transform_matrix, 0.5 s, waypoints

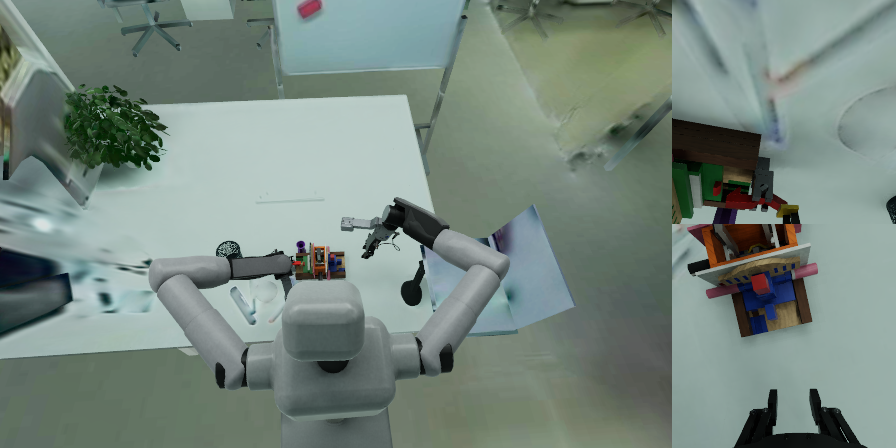R 448 -144 109, 2 30 -95, 97 -25 -6, 31. L 449 166 62, 49 7 -87, -23 97 -5, 0. Camera -170 4 1345, 51 -3 -86, -6 -100 0
right matrix: 0.257 0.966 0.016 0.448 0.922 -0.250 0.297 -0.144 0.291 -0.061 -0.955 0.109; gripper: 0.031
left matrix: -0.844 -0.227 0.485 0.449 -0.220 0.973 0.072 0.166 -0.488 -0.046 -0.871 0.062; gripper: 0.000

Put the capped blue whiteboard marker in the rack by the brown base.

right matrix: 0.257 0.966 0.017 0.447 0.921 -0.250 0.298 -0.144 0.292 -0.061 -0.954 0.109; gripper: 0.032
left matrix: -0.836 -0.262 0.482 0.439 -0.246 0.964 0.099 0.184 -0.491 -0.036 -0.871 0.088; gripper: 0.011
